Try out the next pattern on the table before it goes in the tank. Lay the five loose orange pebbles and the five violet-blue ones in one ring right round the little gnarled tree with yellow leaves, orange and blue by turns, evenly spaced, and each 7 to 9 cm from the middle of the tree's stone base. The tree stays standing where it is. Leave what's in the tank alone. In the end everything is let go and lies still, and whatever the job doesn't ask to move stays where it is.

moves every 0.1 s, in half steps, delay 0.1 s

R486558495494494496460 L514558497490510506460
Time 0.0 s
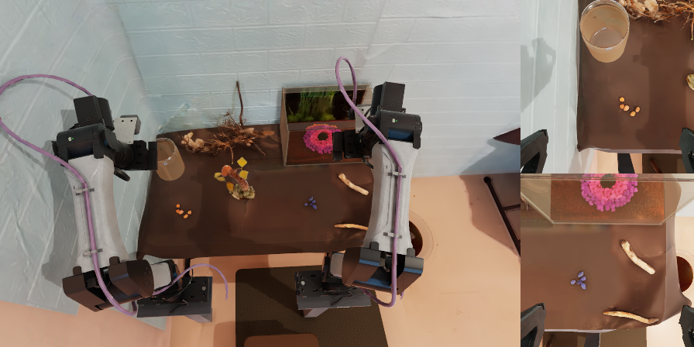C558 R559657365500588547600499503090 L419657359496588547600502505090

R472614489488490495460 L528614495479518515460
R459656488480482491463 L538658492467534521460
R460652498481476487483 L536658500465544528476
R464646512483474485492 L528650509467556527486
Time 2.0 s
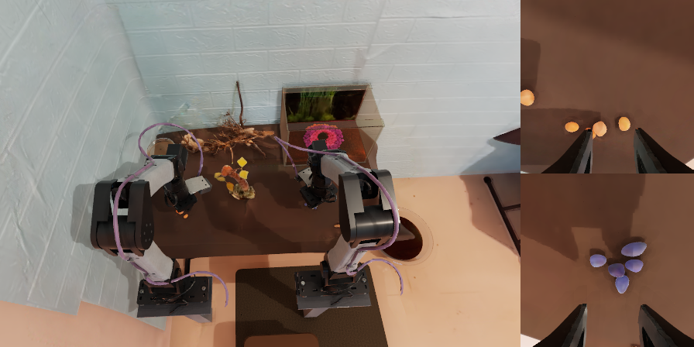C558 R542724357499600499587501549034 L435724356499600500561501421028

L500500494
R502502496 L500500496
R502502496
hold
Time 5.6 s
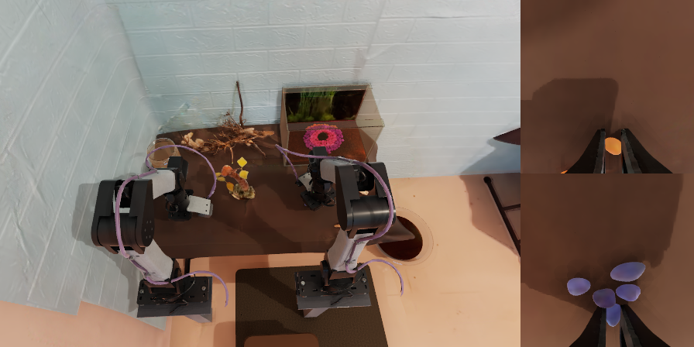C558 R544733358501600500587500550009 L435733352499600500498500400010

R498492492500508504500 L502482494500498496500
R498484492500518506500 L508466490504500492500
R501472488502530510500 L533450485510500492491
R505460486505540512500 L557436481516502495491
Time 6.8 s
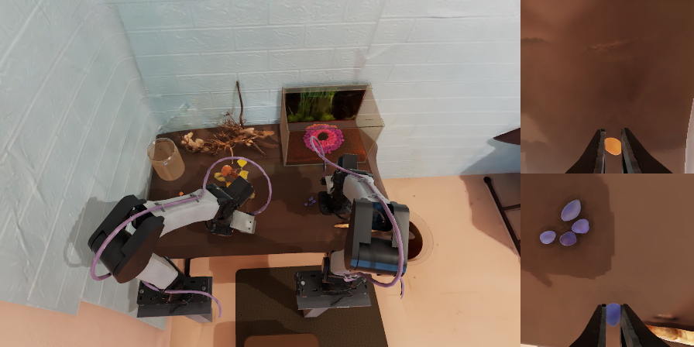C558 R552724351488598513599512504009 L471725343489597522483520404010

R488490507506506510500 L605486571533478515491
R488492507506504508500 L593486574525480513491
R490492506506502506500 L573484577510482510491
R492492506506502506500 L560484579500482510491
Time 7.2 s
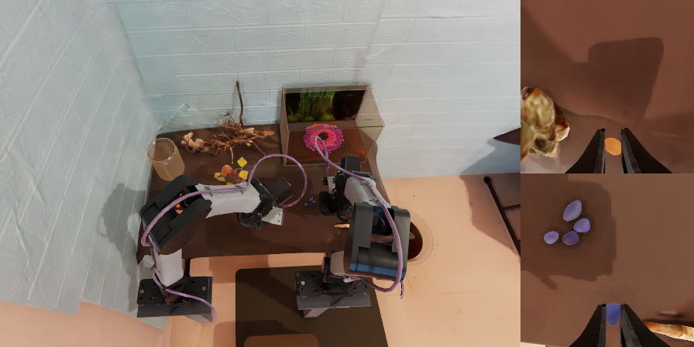C558 R551723350485598515599514502009 L490726353481593532486529405010

R494492506504502504500 L546488580492482506491
R496494506 L530492581486482505491
R498496502 L509500574482480501491
L503506568480482499491
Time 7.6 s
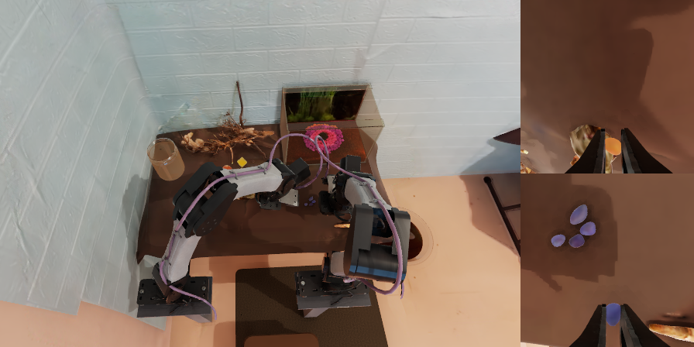C558 R550723351484597516599516501009 L501726367478594527493527404010

L498512554482484497491
L496516544484486497491
L491514526490488496491
L493510516494488496491
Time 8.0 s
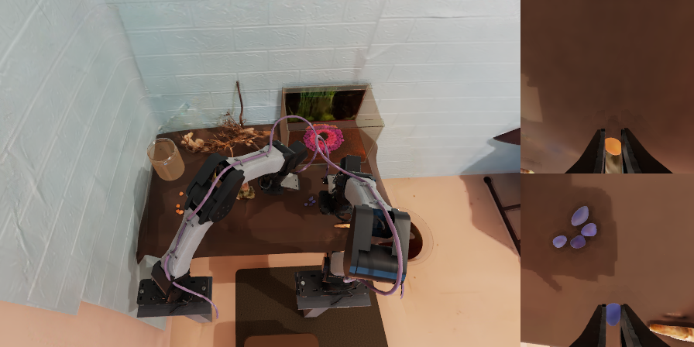C558 R550722351484597517599517501009 L502729377478596518504519402010

L494504508498488498491
L498502508502488498491
L498498510502490500491
L496496508504492500491
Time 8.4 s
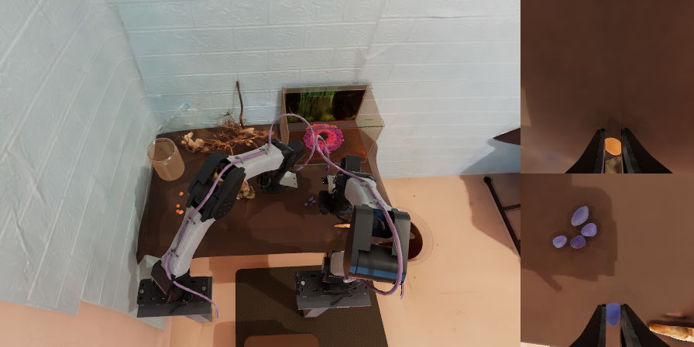C558 R550722351484597517599517501009 L501731378478597515507517402010

L496494508504494500491
L496494508504494500491
L496494508502494500491
L496494508
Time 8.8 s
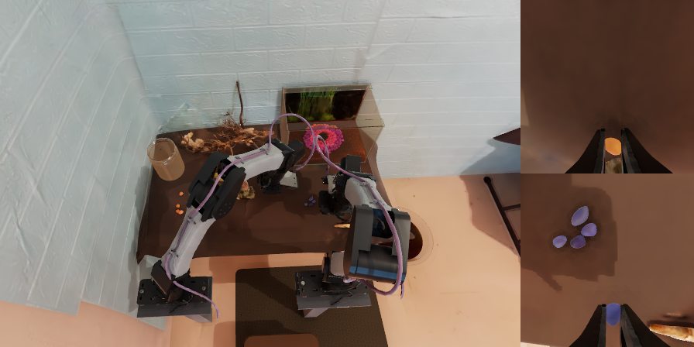C558 R550722351484597517599517501009 L501731378478597515508517402010

L498494506
L498498504
hold
hold
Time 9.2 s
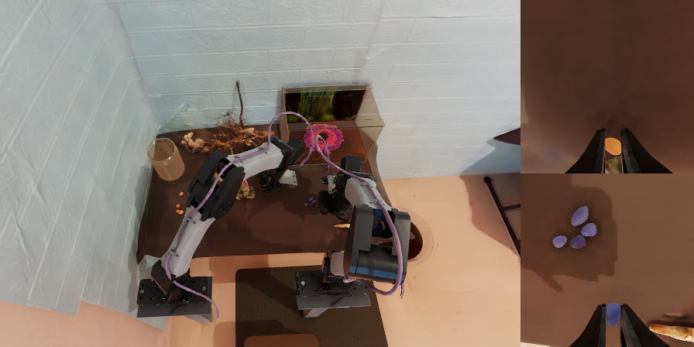C558 R550722351484597517599517501009 L501731379479597515511517402010

hold
hold
hold
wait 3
R501502520505492514500 L500498500502502500521
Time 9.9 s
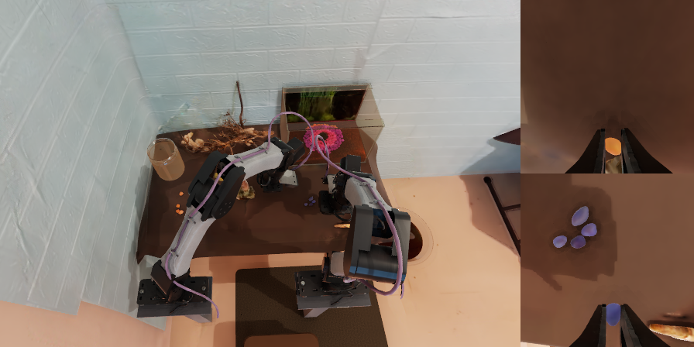C558 R550722351484597517599517501009 L501731379478597515511517402010

R500504538507484528500 L500498500502502500521
R489504563514470543500 L495480486498506508517
R471500579524456551500 L493460474495512514500
R438490591540442548500 L484446449495520526500
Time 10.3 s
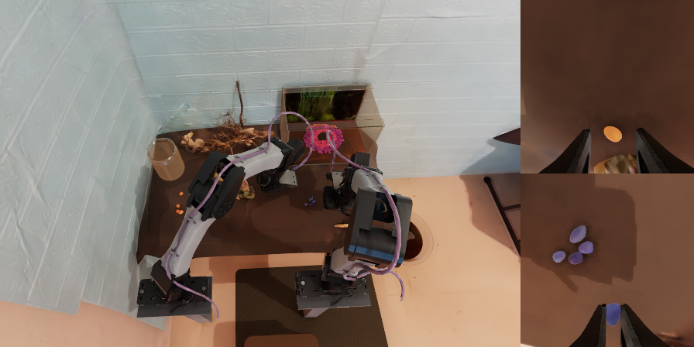C558 R552723357471594516596529505009 L500730379477596514510517402030

R414480598552436544500 L479436429497526532500
R380470593561430525500 L462440404506532536500
R354464592568426509500 L441438394514534535500
R333460583570428491500 L414444404523534529500
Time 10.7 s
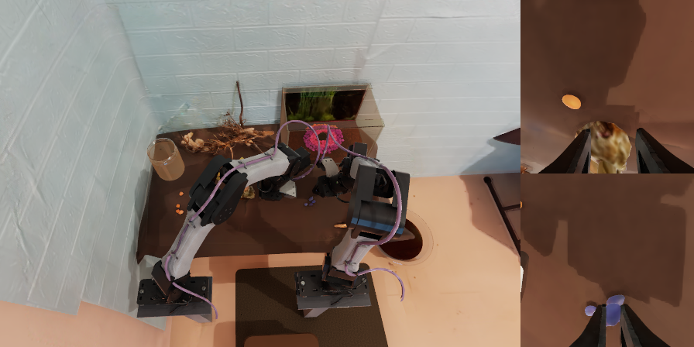C558 R540722370451584523584539539009 L496726368463592515497515401030

R333460581569434479500 L403456424533534521500
R335462577561442473500 L388470449536534510500
R343464579553450472500 L385478469536534502500
R351482575533454481500 L380482499532532495500
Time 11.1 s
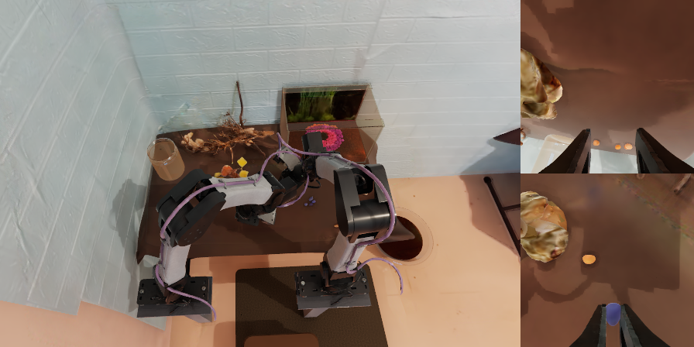C558 R511717379447581527562515577009 L477722351454584529478521405030

R359504562513454485500 L379486519526530489500
R376528545494452502500 L374494550513526487500
R389542525481448513500 L377500565503526488500
R406556500473448525500 L390510585487526489500
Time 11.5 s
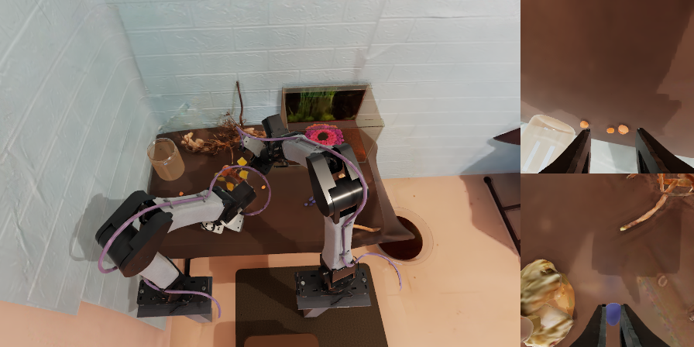C558 R487715392444580521541505591009 L451721350459583538473528408030

R415562482469448533500 L404516592475528487500
R433558469475456529500 L428520593467528487500
R444550466483464525500 L448518594463526486500
R461536470489478517500 L473518577467520487500
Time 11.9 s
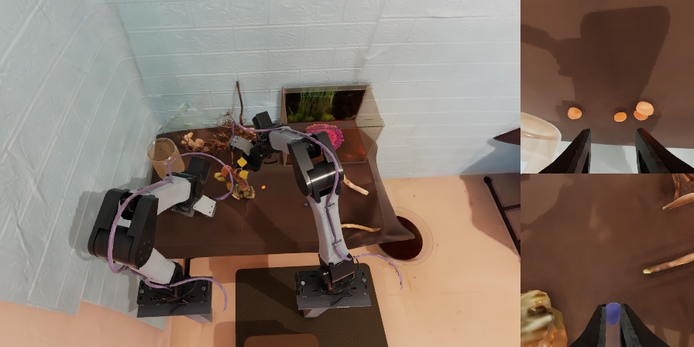C558 R477725394434575499521519596009 L431724363463590525475516405030

R469526479490486510500 L484518551468514491500
R475520485492492504500 L495522518474508495500
R481520489492494500500 L500524500480502497500
R487518485492496500500 L502522492486498501500
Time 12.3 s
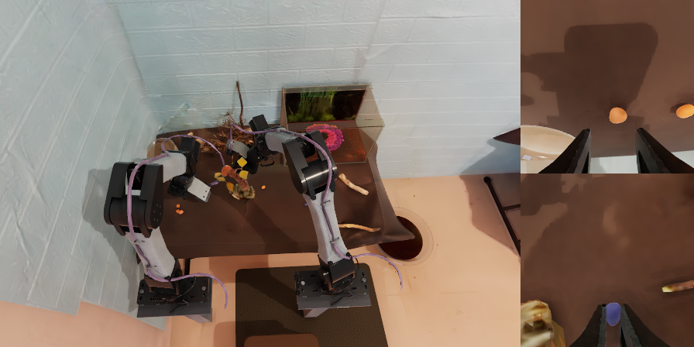C558 R473728393432573494516522596009 L427728374466593514472504404030

R491518482492496500500 L502518494492496502500
R493520484494496500500 L502512500496496500500
R493518484494498500500 L502508502498498498500
R493518484494498500500 L502504502
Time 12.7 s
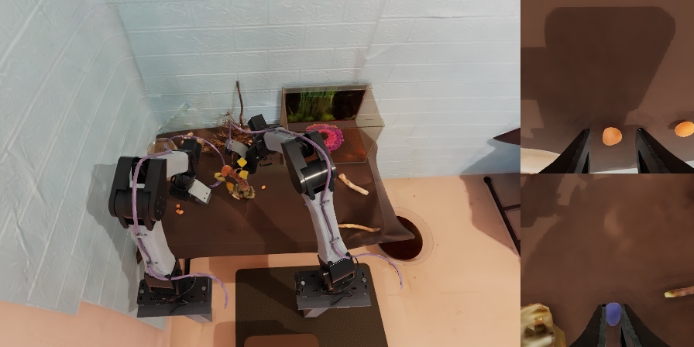C558 R473728393432573493515523596009 L427731373466594508473499404030

R493518486494498502500
R498514490
R500510492
R500502496
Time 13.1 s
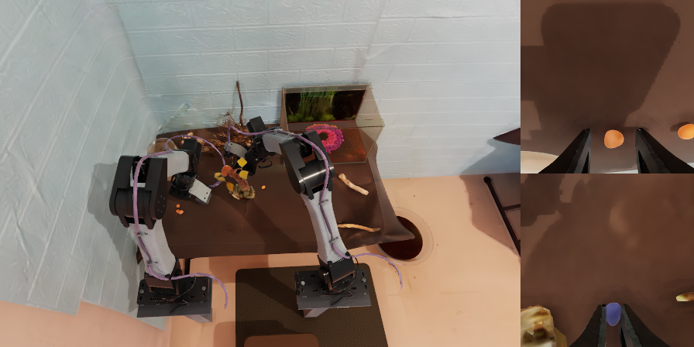C558 R472730392432573491514525596009 L427732373466594508473499404030

hold
hold
hold
hold
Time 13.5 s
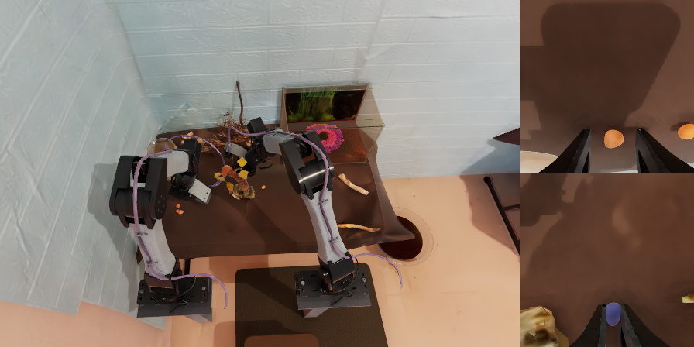C558 R472730391432572491514525596009 L427732373466594508473499404030

hold
hold
R502500500500500498518 L500498500500500500476
R502498500500500500518 L500498500500500500476
R516486501499504488512 L500498500500500500489
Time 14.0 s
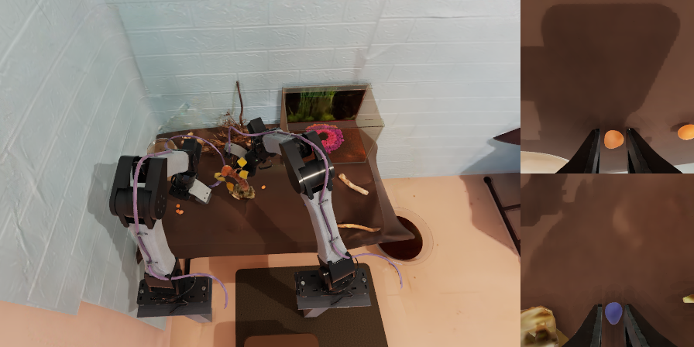C558 R472730391431572490513525596020 L427732373466594508473499404014

R528474503497510478500
R558460505498518460500 L506480498512474495500
R583442514504526448500 L512462495522448489500
R617434511515532435500 L530436503529418477490
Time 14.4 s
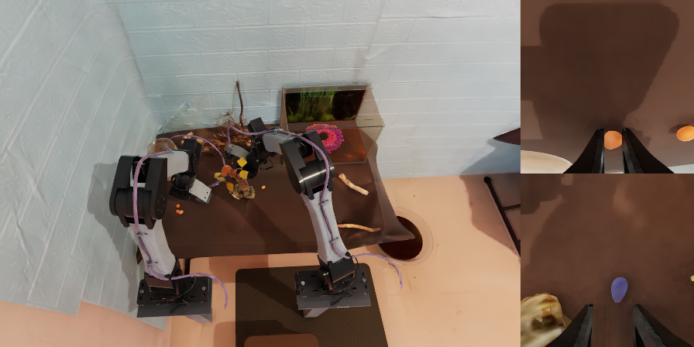C558 R476730389439578489520528594026 L427731373466594508479500402011

R642432504525536429500 L547414512530400465490
R667450483535526426500 L572400533518402447490
R681472462537514424500 L590400540501410434490
R680490444537486428500 L618412547483442431490
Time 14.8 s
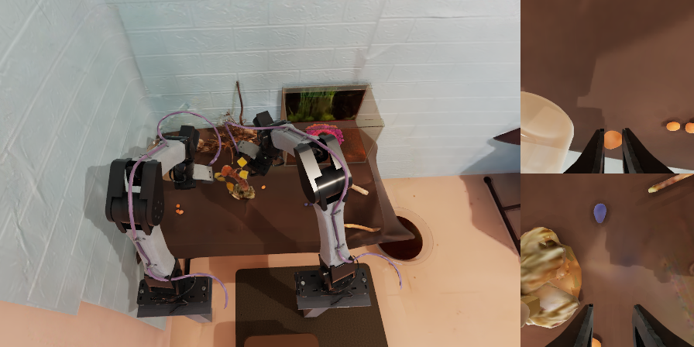C558 R494722386464593504537510592026 L433718378480597510523515404011

R674494440535460436500 L638434546467472431490
R661498437526440447500 L660478537464512454490
R653500433514428455500 L673502530471540473490
R626508440503430466500 L677544520478566497490
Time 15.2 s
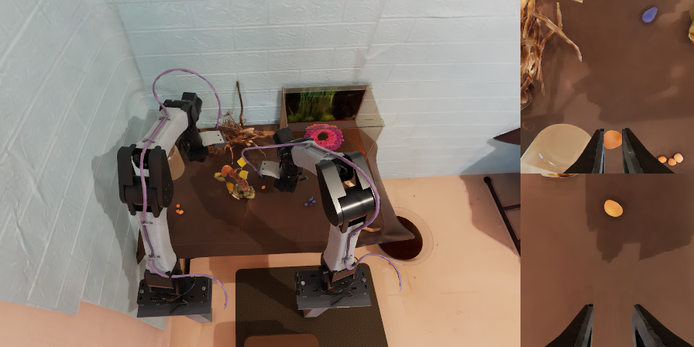C558 R519723372489599510522493597026 L451707394507600505538502407011

R604516441495436472500 L661576523485582515490
R572520455493450480500 L615600509489580530490
R552522462493462484500 L572610497496574544490
R531518479495474488500 L531588483500558546490
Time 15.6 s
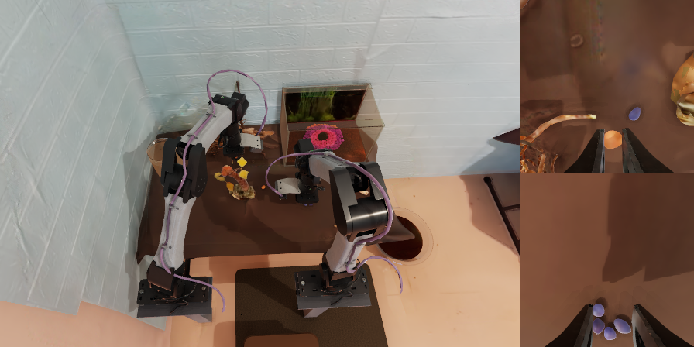C558 R534727363495600504496496600026 L478719399502600497502497400011

R522514493498484490500 L515564487506546544490
R516512499496490492500 L504542494507530530490
R514516499494494492500 L498538492501518520490
R514516497492496490500 L496536490496510510490
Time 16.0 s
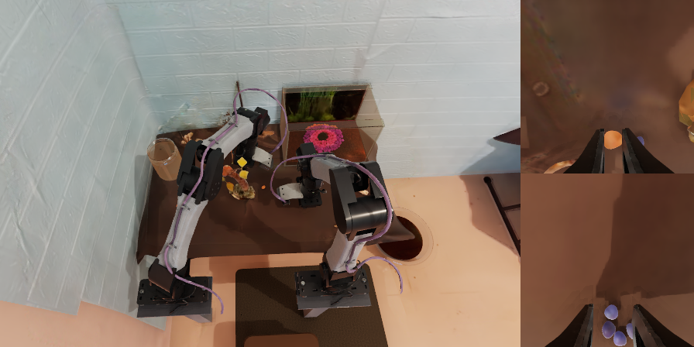C558 R535730361496600501489498599026 L482727396484599499482496402011

R510510502496498490500 L498530492494506504490
R510502506498498492500 L500526492494506502490
R510496510502498492500 L500524490494506502490
R512496509502500492500 L502522490494506504490
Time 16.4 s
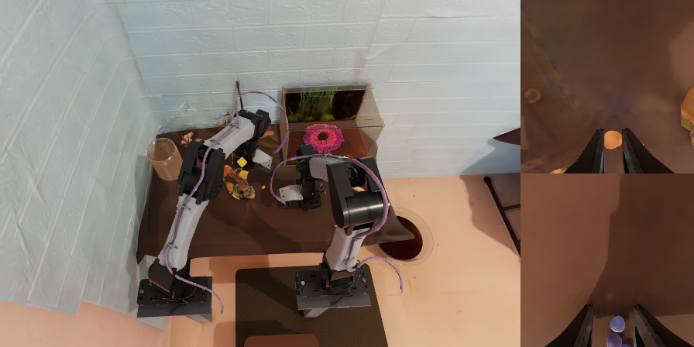C558 R535733360497600498488501599026 L482728396483599499481496402011

R510496510502498492500 L502522490494506504490
R512496507500500492500 L502522490494506504490
R512496507500500492500 L500518492496506504490
R510496506500498494500 L498508496
R508496502
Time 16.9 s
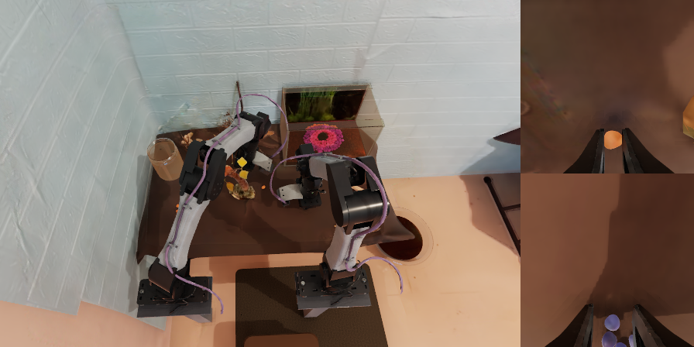C558 R536733361498600499488501599026 L481731395482598497480493402011

R504496498
R502496498
hold
hold
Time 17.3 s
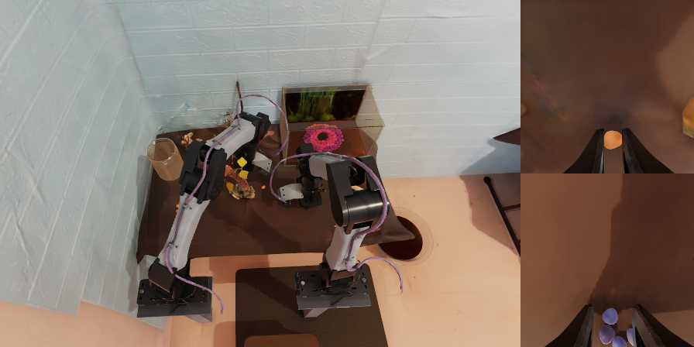C558 R536732361500600499488501599026 L481731395482598497479493402011

hold
hold
hold
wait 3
R500500500502502500480 L500498500500500498524
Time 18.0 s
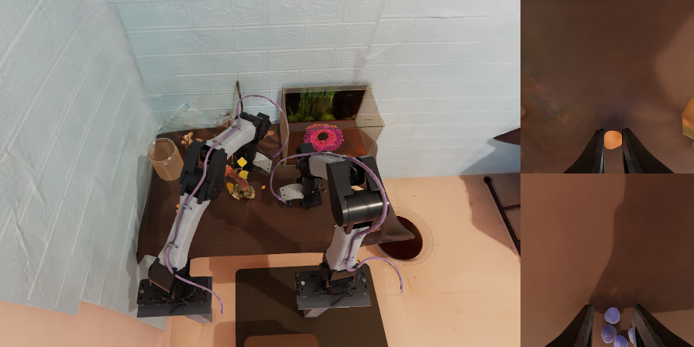C558 R536732361500600498487502599026 L481731395481598497479493403011

R500500500502502500480 L502498500500500498524
R500500500502502500491 L500472502504474496519
L496444506508448492500
R498484500504506504500 L478404509507410488500
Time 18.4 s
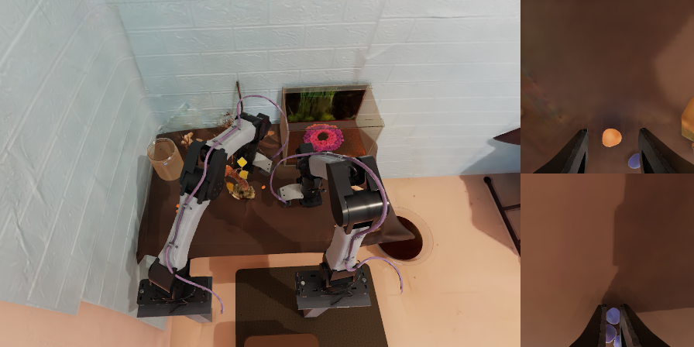C558 R536732361500600498487502599009 L481731394481598496482493402034

R494468500506512508500 L464370512505382484500
R480456507509522512500 L428354505501364480500
R465450514509528516500 L397356490493354476500
R443452525507536518500 L374386457489352474500
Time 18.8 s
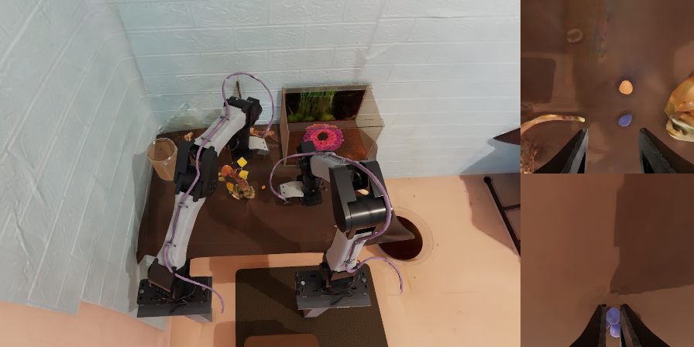C558 R536728362498600502493498600009 L476717398491599493532496405034

R426454537505542520500 L373408441491352474500
R408460546503544522500 L382446419501354478500
R402468548501548524500 L397474424515354483500
R400484548495548524500 L415514424532356493500
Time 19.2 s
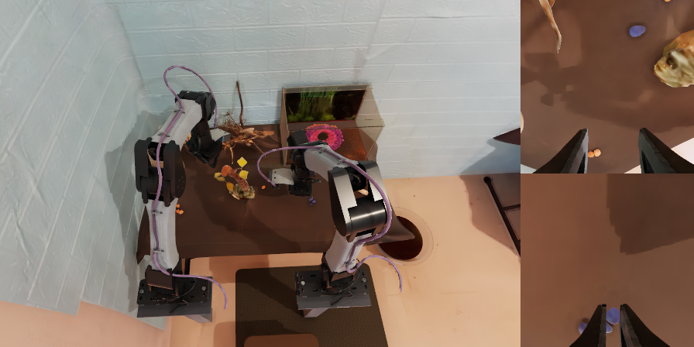C558 R526720369492599509510492599009 L452707384506599484587487452034

R398492548491548524500 L427534437544356502500
R398498552489540523500 L436554449548356508500
R400504554489534523500 L436562463549354514500
R410516548487520519500 L435560483539350512500
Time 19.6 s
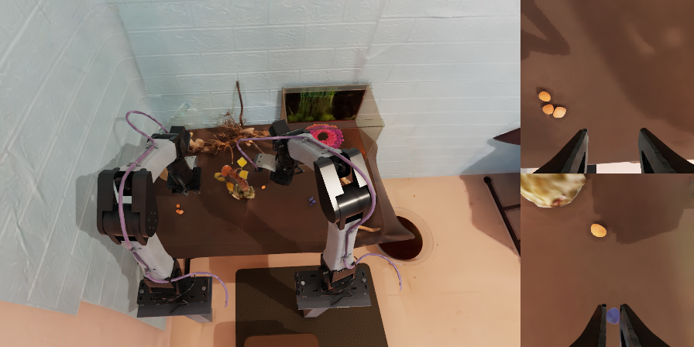C558 R511719379485598510530495595009 L441716362508600498598493516034

R418526542485510517500 L436554491526346509500
R431534535485496513500 L444536508516368503500
R443538529485484513500 L452524510506392500500
R457540518486478511500 L468516511500420498500
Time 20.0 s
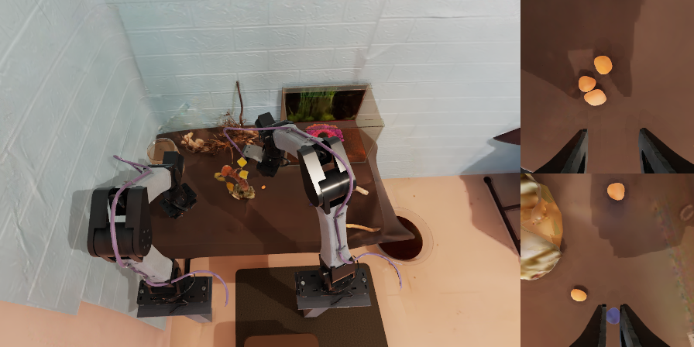C558 R500723387479598506535502594009 L433727354500600505569496572034

R468538509486474511500 L478520505492440496500
R478534499488476511500 L488520503492454498500
R484528495490480510500 L490514508494460500500
R486520493494488506500 L493506514498474500500
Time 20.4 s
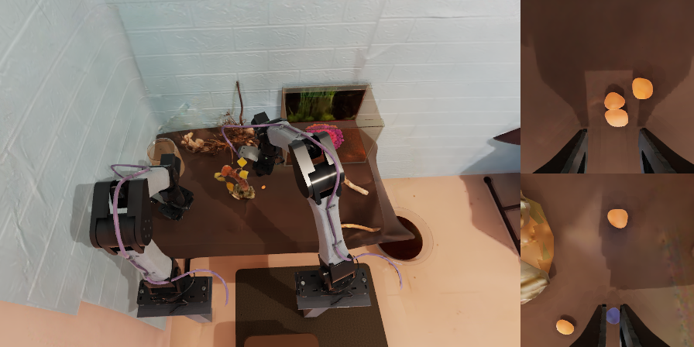C558 R496729389477597498525508596009 L431731352500600500546500589034

R488516497496494502500 L491504520500486500500
R488510499 L491500518502492500500
R492510500 L491498518502494500500
R492510500 L493498514502494500500
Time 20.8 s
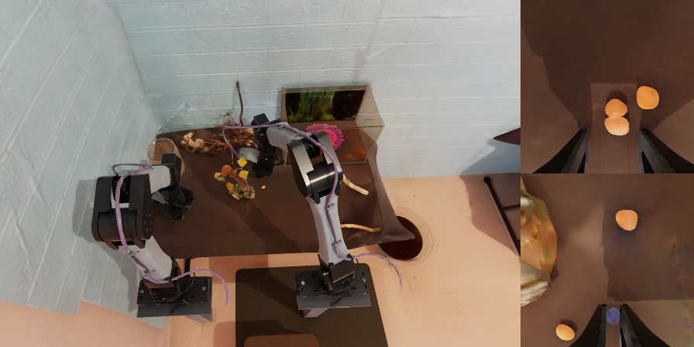C558 R496730389476597497523509597009 L431732353501600498541502591034

R492510500 L493498514502494500500
R494510500 L493498512502494502500
R494508498 L493498512504494502500
R494506498 L492498510504494502500
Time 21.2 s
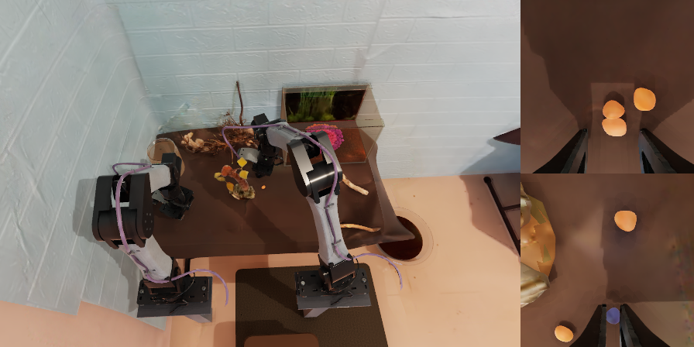C558 R496730389476597496523509597009 L431732354501600498541502591034

R494504498 L492498508
R494500498 L494498504
R494500498 L496498502
R496500498
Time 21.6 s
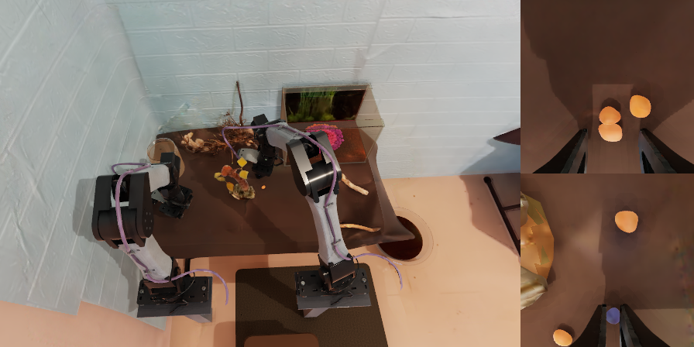C558 R496731389476597495523510597009 L430732355501600499539501592034

hold
hold
hold
hold
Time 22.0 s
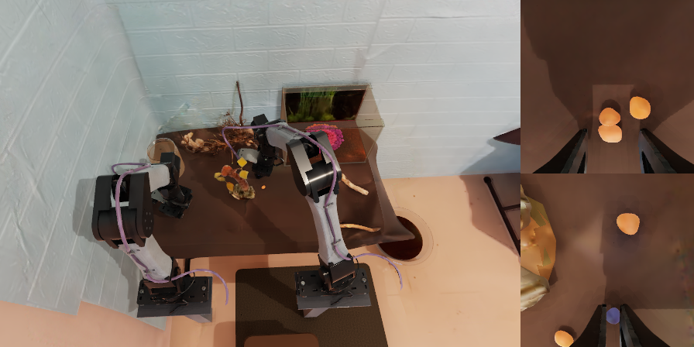C558 R495731389475597495522510597009 L430732355500600499539501592034

hold
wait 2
R500500500500500500522 L502490500502500496500
R500500500500500500522 L502480500504500494500
R514478495498512490514 L500482500506500494500
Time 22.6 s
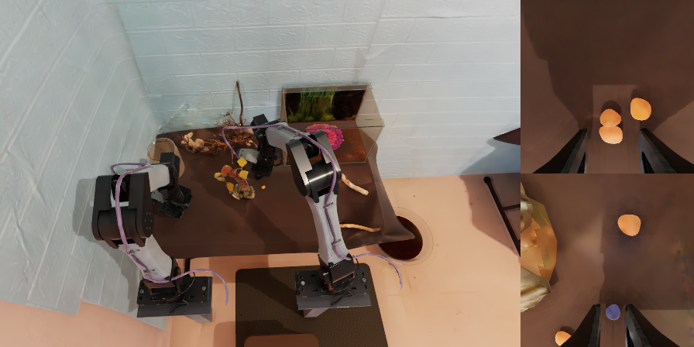C558 R495731389475597495522510597023 L430732355500600499538501592034

R528458491497524480500 L502486502506500494500
R557440477501544468500 L504494498504502496500
R584428462508558460500 L506502494500504500500
R624430443518568461500 L508502494
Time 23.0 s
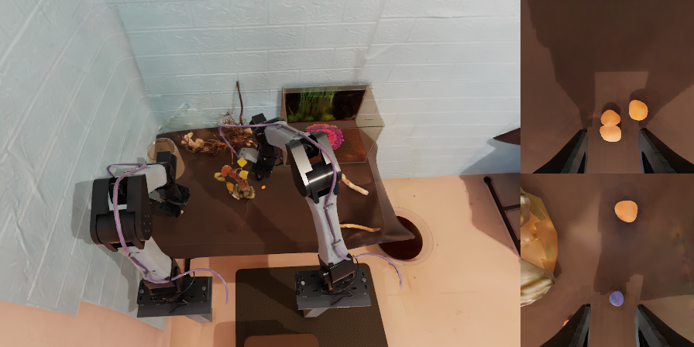C558 R498728387483598495532510594030 L429731355501600501536499593034

R651442429526574465500 L508502494496506504500
R669472431525576475500 L506506494496504502500
R674494448523576483500 L506510496494504500500
R653514473516568491500 L508510494494504498500
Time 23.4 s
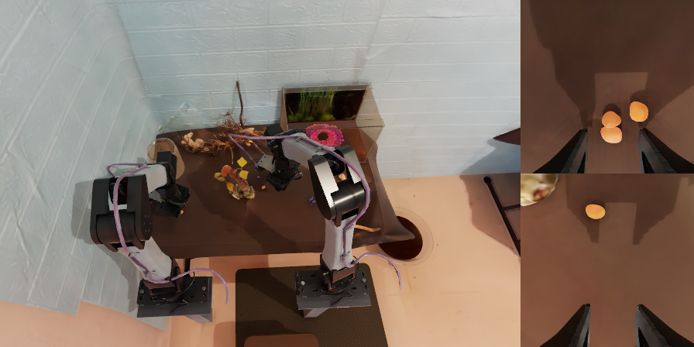C558 R518721371497600503560499580030 L429731355500600501537499593034

R627526482508558496500 L508510496496504498500
R586530494504546500500 L508506496
R558530495502536502500 L508504496
R534524499500526502500 L508504496
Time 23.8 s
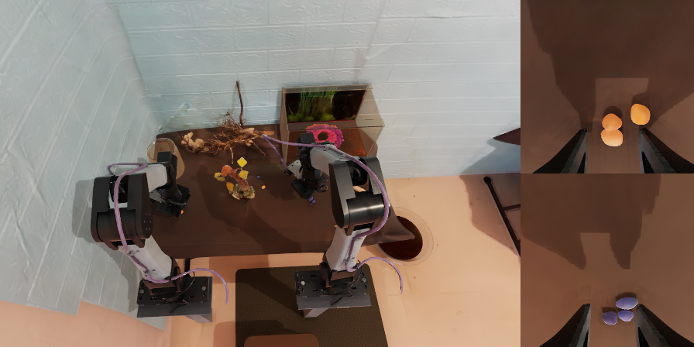C558 R537726367501600503581498559030 L429732355500600500537500593034

R522526497498522504500 L508504496
R516528493492516502500 L508504496
R516526489490512500500 L506504496
R514522491492508498500 L506504496
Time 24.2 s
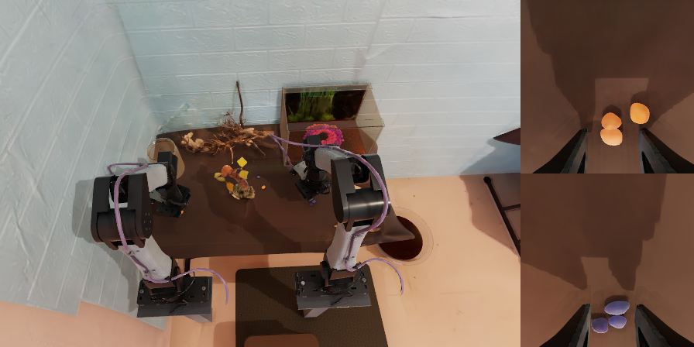C558 R540730367499600501585500552030 L429732355500600500537500593034

R510514496496506496500 L504504496
R510506500500506496500 L504502496
R510502502502506498500 L502502496
R510500504502506498500 L502502496
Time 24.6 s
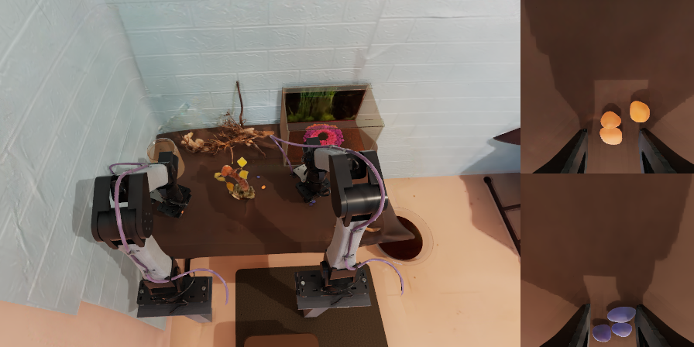C558 R540732366499600497586502552030 L429732355500600500538500593034

R510500502502506498500 L500502496
R510500502502506498500
R510498502502506498500
R510498502
R508498500
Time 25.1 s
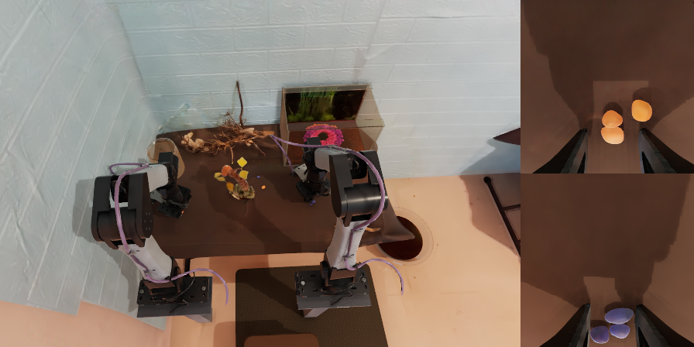C558 R540732366499600498586502551030 L429732355500600499538501592034

R506498500
R504498498
R502500498
L500500502500500500472
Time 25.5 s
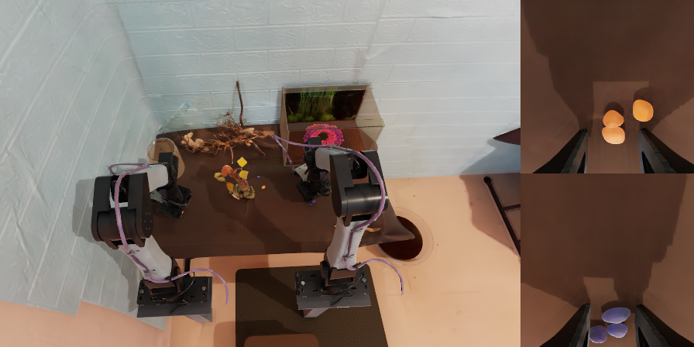C558 R541732366499600498587502549030 L429732354500600499538501592034

L500500500500500500472
L500498500500500500487
hold
L512476501505484484500
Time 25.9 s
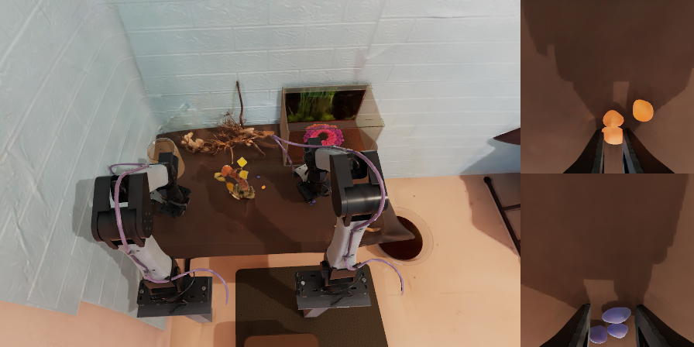C558 R541732366499600498587502549030 L429732354500600499538501592012

L526454503513470465500
L564440533502452446490
L591434560491440432490
L624454595479444431490
